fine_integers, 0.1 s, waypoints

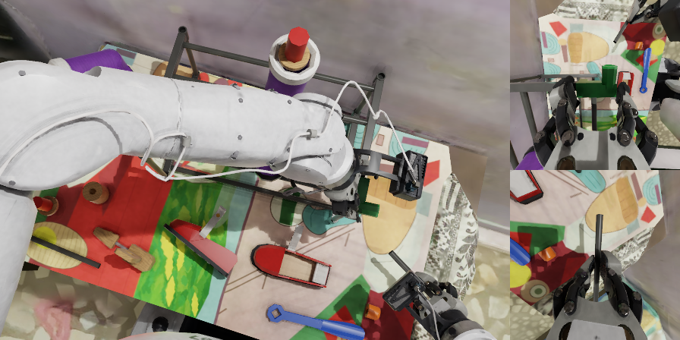R 286 -325 98, 51 30 -81, 82 -45 35, 10. L 389 -143 233, -1 -50 -86, -100 -5 4, 70. Camera 221 -5 960, 21 7 -98, 30 -95 0
28611,-32462,9777,24745,16252,9651,985,38853,-14337,23307,19718,-18534,4899,6959

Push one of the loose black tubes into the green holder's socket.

29182,-31795,11235,23650,16677,10188,0,38874,-14366,23342,19698,-18577,4951,2880
